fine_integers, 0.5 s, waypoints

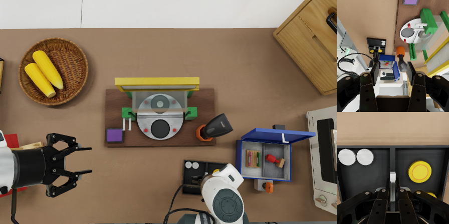R 335 -125 11, 0 -2 -100, -10 -100 2, 9. L 437 225 311, 3 -60 -80, 100 5 0, 53. Camera 484 11 870, 13 1 -99, -1 -100 -1
33544,-12483,1064,31157,-1513,78,924,43697,22521,31085,18004,18880,-5992,5335

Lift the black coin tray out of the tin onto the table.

34026,-11562,994,31657,-1441,29,0,43693,22523,31086,18011,18878,-5992,5350
